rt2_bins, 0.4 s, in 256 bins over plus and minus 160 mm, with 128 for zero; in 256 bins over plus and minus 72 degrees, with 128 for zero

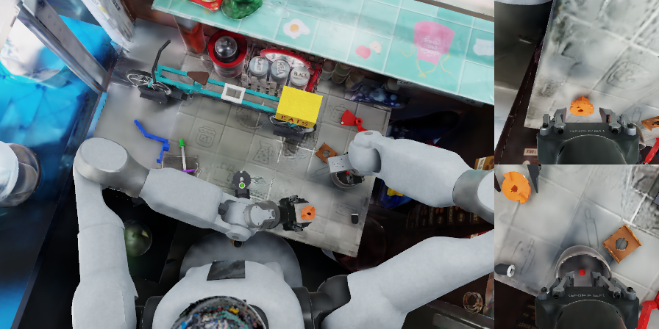R 321 -364 27, 1 -8 -100, 100 9 0, 28. L 207 -230 22, 4 -68 -73, 100 6 0, 59. Camera 160 -41 1182, 17 -1 -98, -6 -100 0

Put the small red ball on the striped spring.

0 128 127 124 128 128 128 255 127 128 128 128 128 128 182
